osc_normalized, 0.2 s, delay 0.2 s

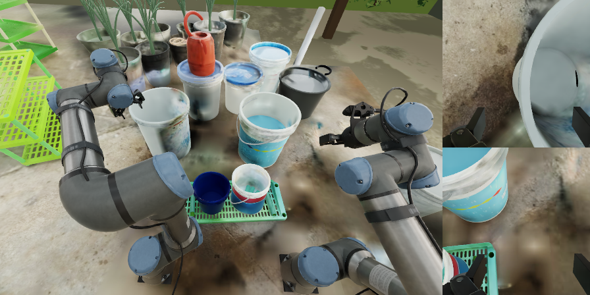R 375 -372 442, 50 0 -86, 0 -100 0, 88. L 555 489 391, 27 11 -96, 73 -67 12, 88. Camera -119 49 976, 64 1 -77, 5 -100 3

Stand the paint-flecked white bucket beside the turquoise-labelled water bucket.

[0.000, 0.000, 0.000, 0.000, 0.000, 0.000, -1.00, 0.020, 0.009, -0.073, -0.004, 0.009, 0.002, -0.72]
